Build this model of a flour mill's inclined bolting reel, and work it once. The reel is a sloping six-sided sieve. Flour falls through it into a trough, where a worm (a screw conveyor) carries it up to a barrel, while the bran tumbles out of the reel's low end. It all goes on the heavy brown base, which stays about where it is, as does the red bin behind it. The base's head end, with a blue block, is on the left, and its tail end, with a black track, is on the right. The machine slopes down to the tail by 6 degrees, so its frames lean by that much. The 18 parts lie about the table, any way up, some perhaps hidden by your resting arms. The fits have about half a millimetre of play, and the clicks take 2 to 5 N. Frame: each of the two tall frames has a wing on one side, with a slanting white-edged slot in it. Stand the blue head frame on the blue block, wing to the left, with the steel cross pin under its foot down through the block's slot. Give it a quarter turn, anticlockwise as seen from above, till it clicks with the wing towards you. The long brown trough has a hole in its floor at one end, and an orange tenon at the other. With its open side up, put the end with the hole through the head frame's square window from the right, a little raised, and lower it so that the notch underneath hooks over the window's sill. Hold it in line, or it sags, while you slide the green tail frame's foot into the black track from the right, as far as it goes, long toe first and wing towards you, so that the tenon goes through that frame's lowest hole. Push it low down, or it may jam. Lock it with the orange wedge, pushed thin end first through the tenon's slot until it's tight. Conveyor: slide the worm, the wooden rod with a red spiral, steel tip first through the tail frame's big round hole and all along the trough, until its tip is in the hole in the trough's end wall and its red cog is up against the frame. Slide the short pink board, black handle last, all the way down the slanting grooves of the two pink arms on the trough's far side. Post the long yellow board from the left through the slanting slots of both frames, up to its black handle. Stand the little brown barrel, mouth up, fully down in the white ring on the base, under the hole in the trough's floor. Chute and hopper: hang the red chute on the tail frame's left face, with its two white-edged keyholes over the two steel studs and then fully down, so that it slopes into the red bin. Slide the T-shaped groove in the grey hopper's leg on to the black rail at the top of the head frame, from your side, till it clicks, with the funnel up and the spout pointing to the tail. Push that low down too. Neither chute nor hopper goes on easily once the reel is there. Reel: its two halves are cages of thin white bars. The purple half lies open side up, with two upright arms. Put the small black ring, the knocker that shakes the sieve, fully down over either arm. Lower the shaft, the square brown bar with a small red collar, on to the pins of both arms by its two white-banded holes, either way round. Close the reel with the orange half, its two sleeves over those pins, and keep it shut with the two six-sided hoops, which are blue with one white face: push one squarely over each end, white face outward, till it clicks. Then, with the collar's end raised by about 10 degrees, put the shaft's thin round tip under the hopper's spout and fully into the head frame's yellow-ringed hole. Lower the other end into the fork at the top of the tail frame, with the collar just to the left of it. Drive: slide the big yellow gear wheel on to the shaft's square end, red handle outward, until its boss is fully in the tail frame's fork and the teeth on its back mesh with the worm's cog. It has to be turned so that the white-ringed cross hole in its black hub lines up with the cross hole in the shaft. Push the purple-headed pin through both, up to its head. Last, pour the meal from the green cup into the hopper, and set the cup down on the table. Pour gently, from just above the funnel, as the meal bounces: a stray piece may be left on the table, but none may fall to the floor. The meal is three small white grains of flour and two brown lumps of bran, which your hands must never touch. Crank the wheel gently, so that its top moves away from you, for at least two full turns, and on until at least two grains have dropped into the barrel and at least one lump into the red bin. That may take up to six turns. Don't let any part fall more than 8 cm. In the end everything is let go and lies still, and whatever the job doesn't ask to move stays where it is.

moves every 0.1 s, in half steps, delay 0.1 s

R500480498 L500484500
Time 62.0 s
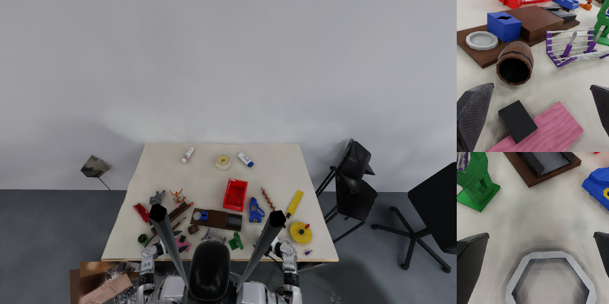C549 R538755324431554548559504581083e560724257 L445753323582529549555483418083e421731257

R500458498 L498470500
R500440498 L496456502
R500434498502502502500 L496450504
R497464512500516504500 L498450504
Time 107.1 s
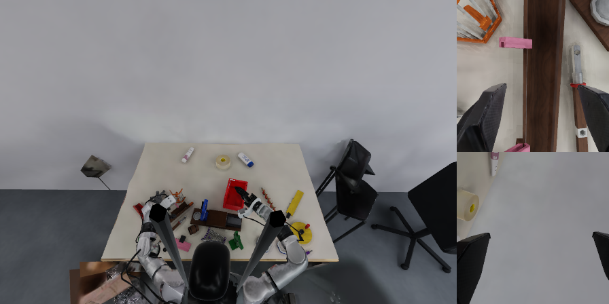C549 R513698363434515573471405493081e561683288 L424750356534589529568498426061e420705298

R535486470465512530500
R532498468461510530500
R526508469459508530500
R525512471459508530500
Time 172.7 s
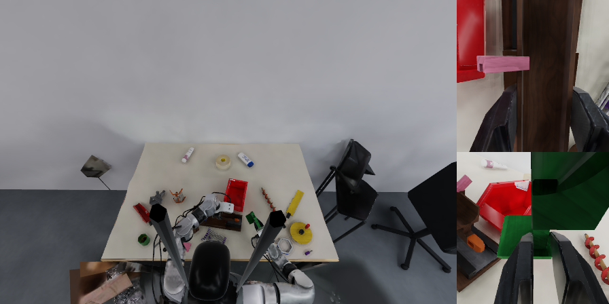C549 R535737343464508593590478537012e568706268 L491749350523597496487499401037e455698315

R504544500479536525490
R504546498479536523490
R500546494479534521490
R498542494481530519490
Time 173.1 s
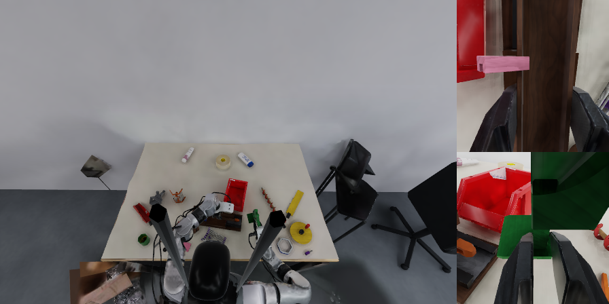C549 R536743344484514598598495517012e566711269 L491749350523597496487499401037e455698315

R496534492485522515490
R493530490487516511490
R491526488486512507490
R489526489488512507490
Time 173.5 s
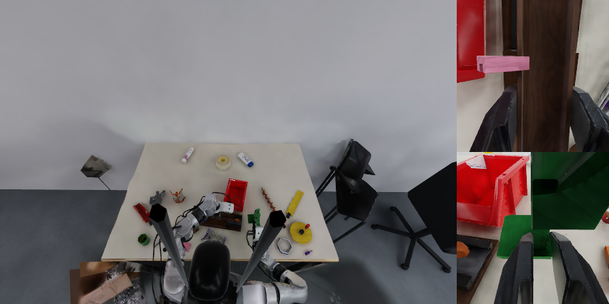C549 R536747344495520598600502504012e565715270 L491749350523597496487499401037e455698315

R487526489488512507490
R487526489488512507490
R489518489490508505490
R491512488494502504490
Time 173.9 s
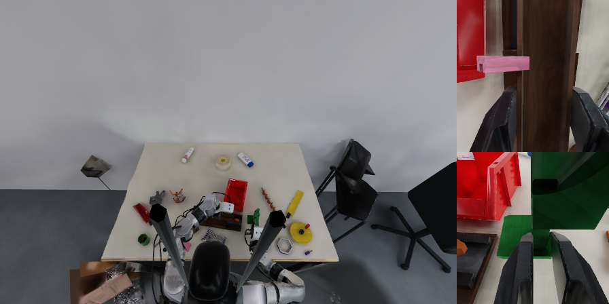C549 R535750344503526597600505496012e564717270 L491749350523597496487499401037e455698315

R491508490
R491508490
R491508490
R491506490
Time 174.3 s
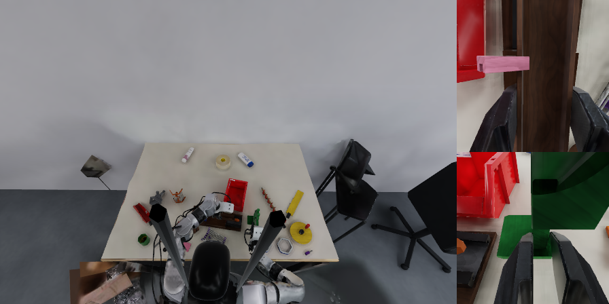C549 R535751343503526596600506495012e563718270 L491749350523597496487499401037e455698315

R494504492
R496502494
R498502498
hold
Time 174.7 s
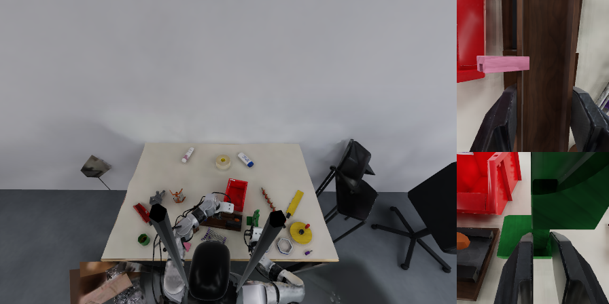C549 R534751342502527596600506496012e563718270 L491749350523597496487499401037e455698315

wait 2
R494514498494508502490
R488526495488514505490
R486532495486516505490
R494520496490510501490
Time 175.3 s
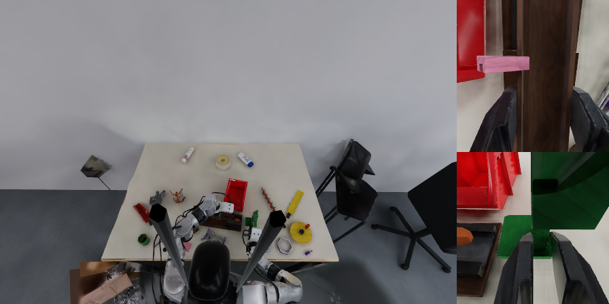C549 R532754342507531595599509490012e562721271 L491749350523597496487499401037e455698315

R494516500494504500490
R496516502
R494518502
R494516502
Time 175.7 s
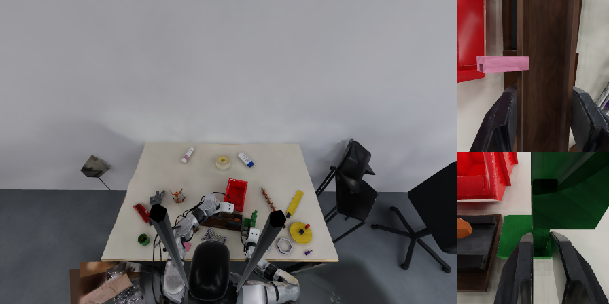C549 R531757341508534594599509488012e560723272 L491749350523597496487499401037e455698315

R492514504
R492512506
R494508504
R498504504
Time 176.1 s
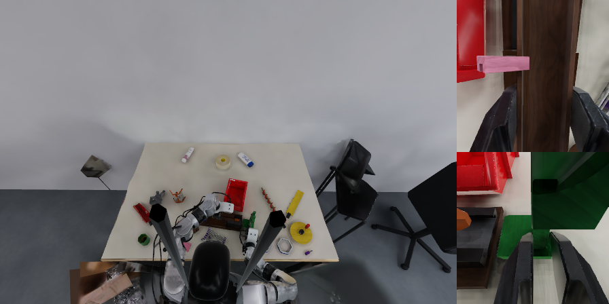C549 R530760342508534594599509488012e558725272 L491749350523597496487499401037e455698315

R498500502
hold
hold
hold
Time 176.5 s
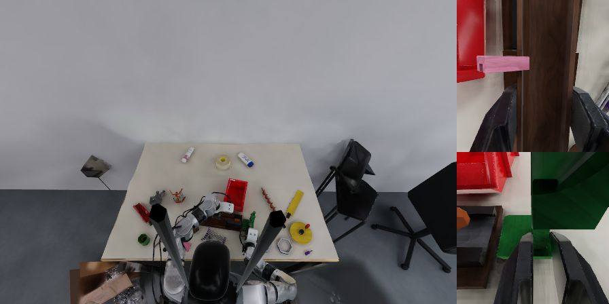C549 R530760342508534594599509488012e558725272 L491749350523597496487499401037e455698315

R494498502
R492498502502502502490
R490500503
R490500503502502502490
R492500502
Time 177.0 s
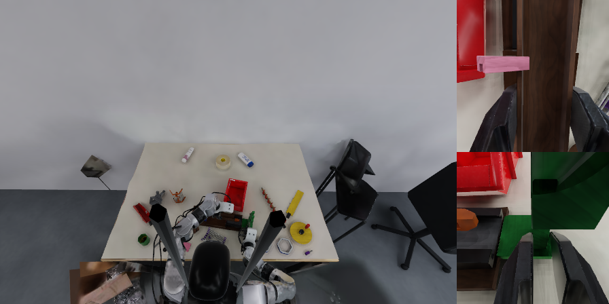C549 R528759342509533594599510487012e557726273 L491749350523597496487499401037e455698315

R494500502
R494500500
R494500500
R492500500
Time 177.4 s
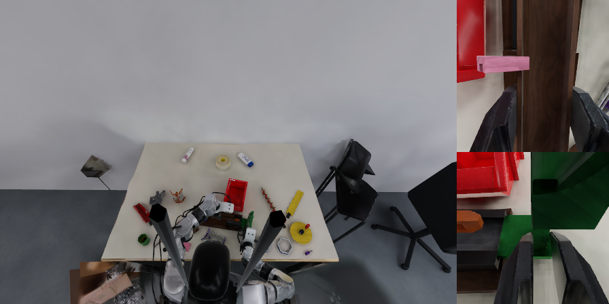C549 R527759343509532594599511487012e556727273 L491749350523597496487499401037e455698315

R492498502
R488498503
R486496503500498502490
R500500500500500500490
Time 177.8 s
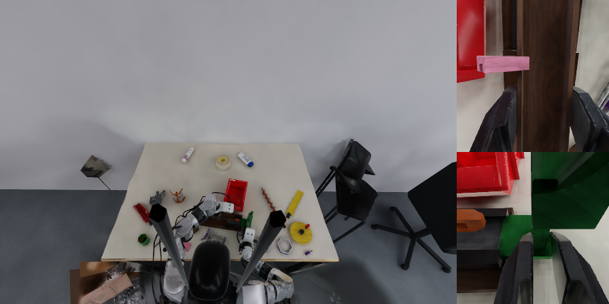C549 R526759343510533594598510486012e556727273 L491749350523597496487499401037e455698315

hold
hold
hold
hold
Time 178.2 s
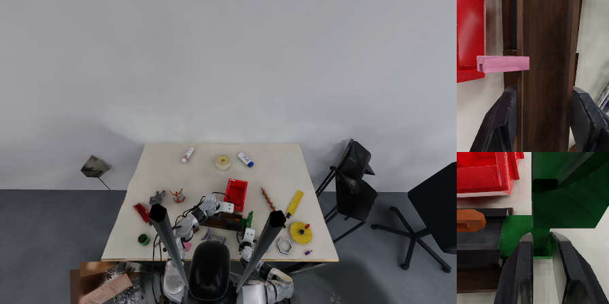C549 R526759343510533594599510486012e556727273 L491749350523597496487499401037e455698315

R498500500500498502490
R496500500500496504490
R490498501
R486498501
R492500500
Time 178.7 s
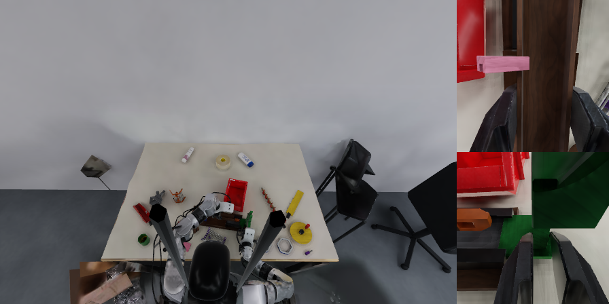C549 R525759343508532594599511488012e556727273 L491749350523597496487499401037e455698315

R490500501
R490498501
R488498501
R488498501
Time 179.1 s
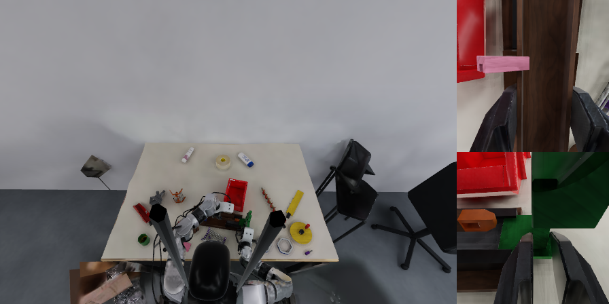C549 R524759343508533594598512487012e555728274 L491749350523597496487499401037e455698315

R488498501
R490498501
R490498503
R490498503
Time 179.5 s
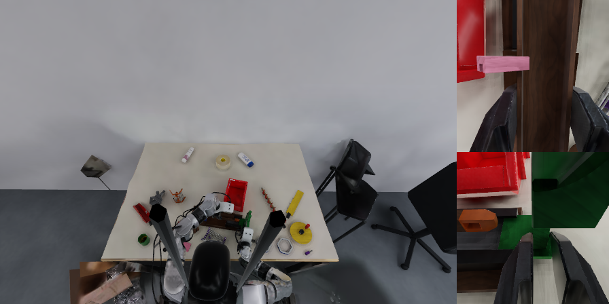C549 R524759343509533594598511487012e555728274 L491749350523597496487499401037e455698315

R492498500
R492498500
R492498500
R492498500
R496500500
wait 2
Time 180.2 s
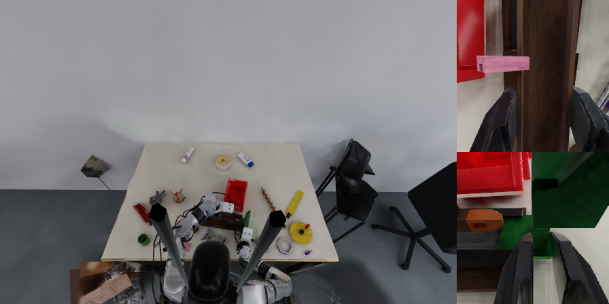C549 R523759343507533594599512488012e555728274 L491749350523597496487499401037e455698315

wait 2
R500500500500500500514
R502500500500500500509
R500500500500502498507
hold
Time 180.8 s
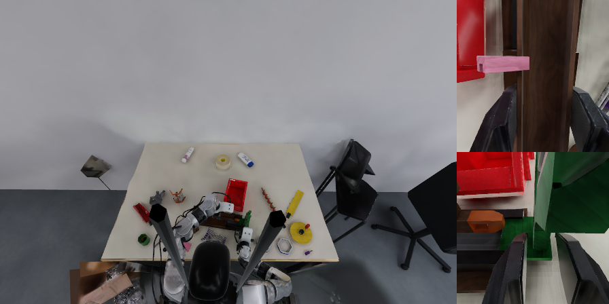C549 R522759343508532594599512488021e554728275 L491749350523597496487499401037e455698315

R494502500
R490502501
R488502501
R488502501
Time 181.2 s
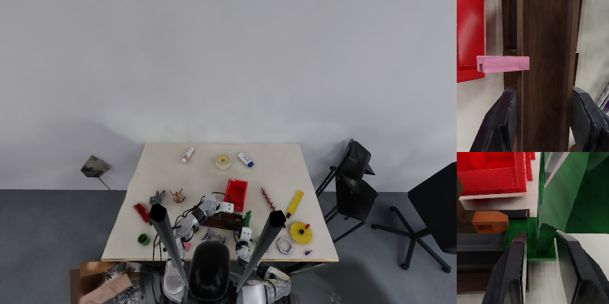C549 R521758343509532594599511487021e553729275 L491749350523597496487499401037e455698315

R484502503
R484502503
R486502501
R486500501
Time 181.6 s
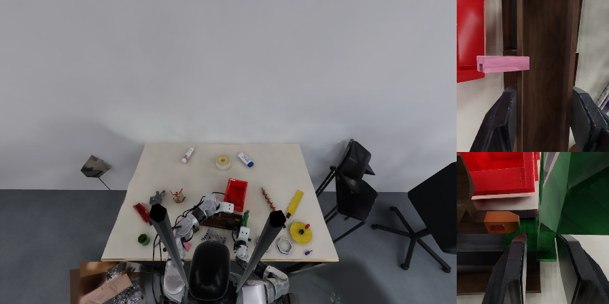C549 R519758344509532594599511487021e552730276 L491749350523597496487499401037e455698315

R486500501
R484500501
R484500501
R486502501
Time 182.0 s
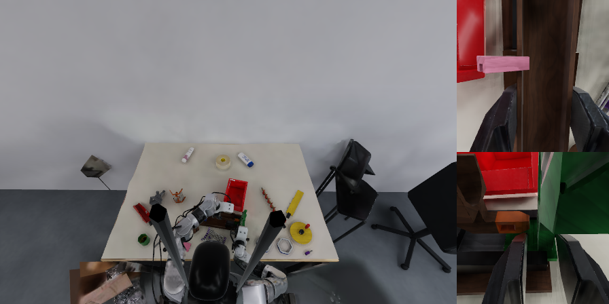C549 R516758344508532594599512487021e551731277 L491749350523597496487499401037e455698315

R486502503
R484500503
R486500501
R490502501
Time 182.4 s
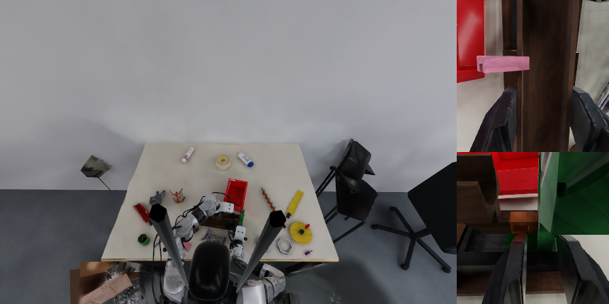C549 R514758345509532594599511487021e549732278 L491749350523597496487499401037e455698315

R492502500
R492502500
R496502500
hold
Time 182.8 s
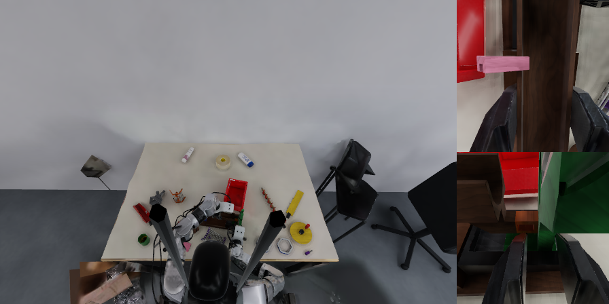C549 R513758345509532594599511487021e548732279 L491749350523597496487499401037e455698315

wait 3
L500500500498500500514
L500500500498500500514
L500500500500500500513
hold
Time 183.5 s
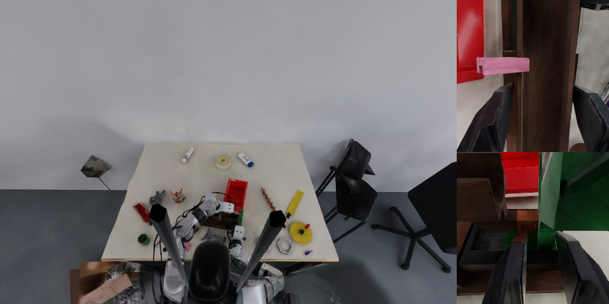C549 R513758345509532594599511487021e548732279 L491749350523597496487499401049e455699315

hold
hold
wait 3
R494500500
R488498501
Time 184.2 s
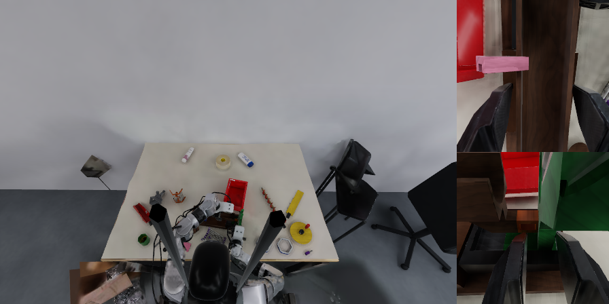C549 R513758345508532594599511487021e548732279 L491749350523597496487499401050e455698315

R488498501
R490498501
R490498503
R490498503
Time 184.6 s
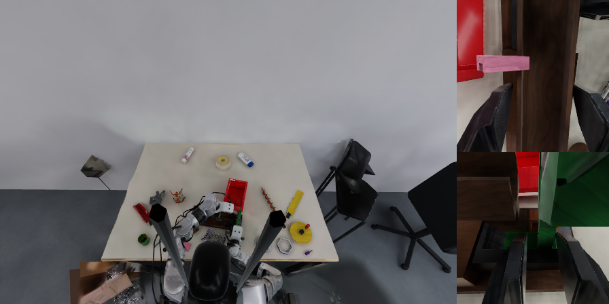C549 R510758345508532594599511488021e546733280 L491749350523597496487499401050e455698315

R490500503
R490500501
R490500501
R494498500
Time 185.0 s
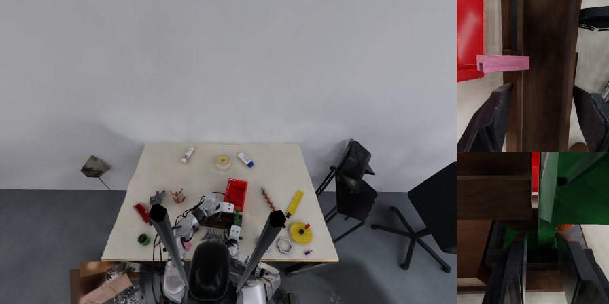C549 R508758345508532594599511488021e545733281 L491749350523597496487499401050e455698315

R494498502
R494498502502500500500
R494498502
R494498500
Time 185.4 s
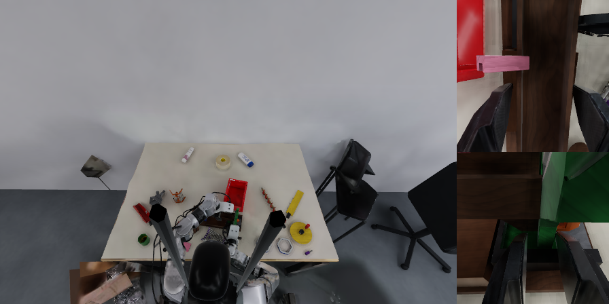C549 R507758345508532594599510488021e544734281 L491749350523597496487499401050e455698315

R494496500
R492496500500498502500
R492496500
R492496500
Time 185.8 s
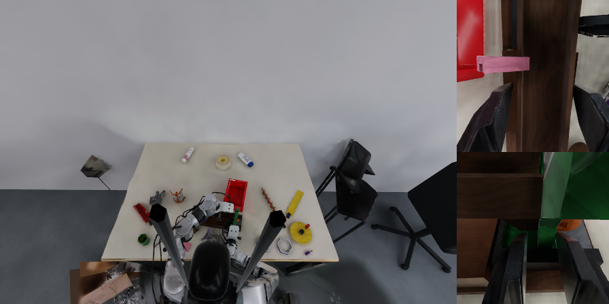C549 R507758345509532594599510487021e543734281 L491749350523597496487499401050e455698315

R492496500
R492496500
R492494500
R492496500
R492496500
R494496500
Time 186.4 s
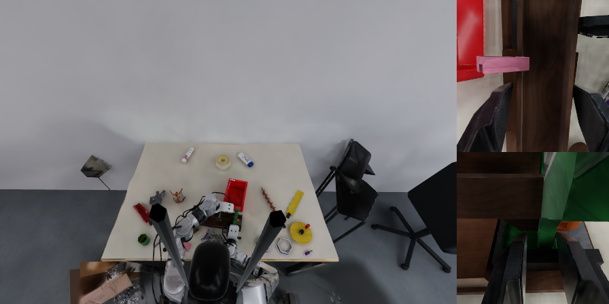C549 R507758345509532594599510487022e544734281 L491749350523597496487499401050e455698315

R494496500
R494496500
R498498500
R502498500
R504500500500500500500
R506502498
R506502498
R506502500
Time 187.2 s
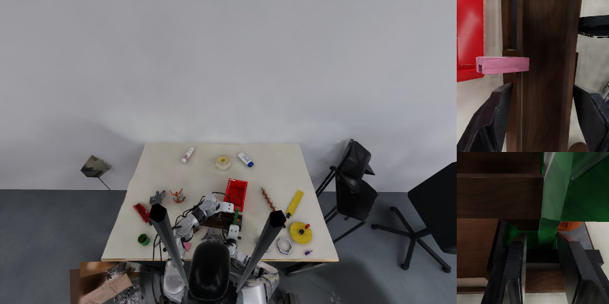C549 R507758345508532594599510488022e544734281 L491749350523597496487499401050e455698315

R506502500
R506502500
R506502500
R506502500
R506502500
R506502500
R504502500
R504500500
R504500500
hold
R503494482 L496478500
R502490462500502498500 L492456500
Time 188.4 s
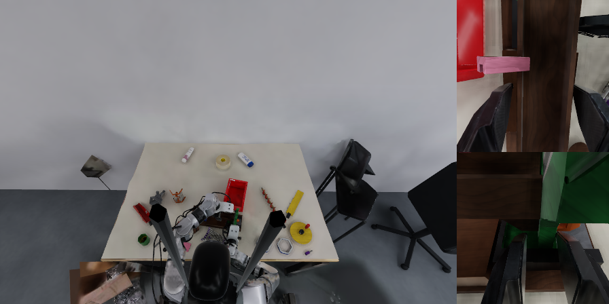C549 R507757345508533594599511488022e545733280 L491748351523597497488500401050e454697315

R522488455500502494500 L488440501500500498500
R542492456498504492500 L492440496500500494500
R568494466495504488515 L496438492497498482532
R575494472493502490515 L501436488499498472532
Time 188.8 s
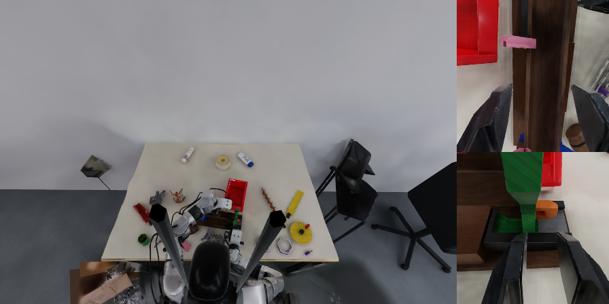C549 R512755337510533594599508487026e550731276 L488737351525597498489501401062e451693314

R575496478493502490510 L505438488498498468519
R576496490488500493500e551452469 L503438486498496466500
R580496498482500491500e549442477 L499438484498494464500
R574496504480500491500 L495446484498494468500
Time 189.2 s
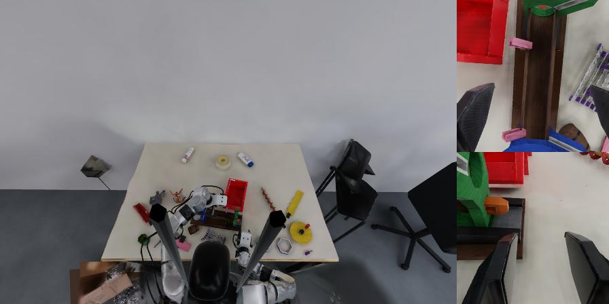C549 R526755335511538592599501488036e559723272 L486726350543591500493503400081e442690313

R571492512480502493500 L489454483496494468500e449490481
R573490520478502493500 L481456481496492468500e445494477
R577484526480504491500 L475460481496492468500
R581488520480506495500 L471464477496492468500
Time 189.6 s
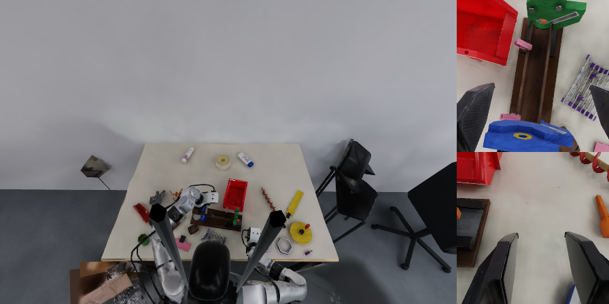C549 R537752338511549587599495489036e565712271 L482719348557582502500503400081e432689309

R589492513480508497500 L459466478494486468500
R585492510482510497500 L459470480496486470500
R574516498482514503500 L457478476495484474500
R568540489482516507500 L451486472493482476500
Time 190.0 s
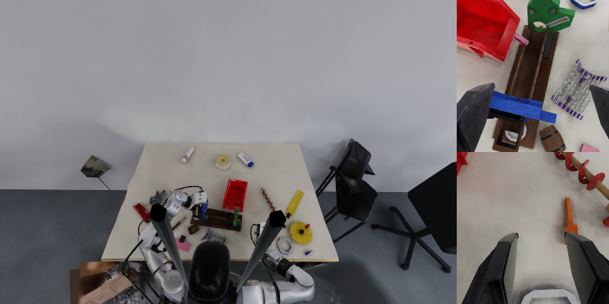C549 R548752338512559580599495488036e568703270 L473716345568573507511499401081e422690301

R569550482484518507500 L447488473493480478500
R556530491490514501500 L446492469493480482500
R538512496496510496500 L442494465493480484500
R526502499498506496500 L438498463493478486500
